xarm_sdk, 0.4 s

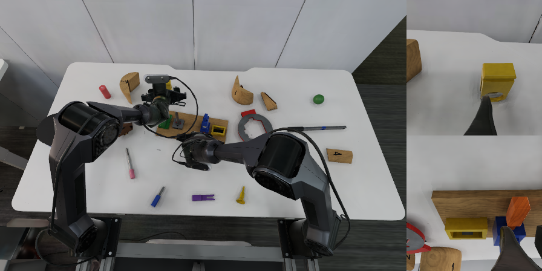R 326 -7 58, 58 -12 -80, 19 98 -1, 26. L 514 136 108, 86 0 -52, 3 -100 5, 66. Camera -12 3 765, 44 -2 -90, 0 -100 2
right.set_servo_cartesian([326.0, -7.2, 58.0, -179.0, 36.5, 169.6])
right.set_gripper_position(219)
left.set_servo_cartesian([513.8, 136.0, 107.8, 174.3, -58.8, 6.8])
left.set_gripper_position(562)

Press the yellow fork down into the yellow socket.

right.set_servo_cartesian([326.2, -7.4, 58.0, -179.0, 36.5, 169.5])
right.set_gripper_position(221)
left.set_servo_cartesian([517.8, 147.1, 101.9, 180.2, -59.8, 1.9])
left.set_gripper_position(569)
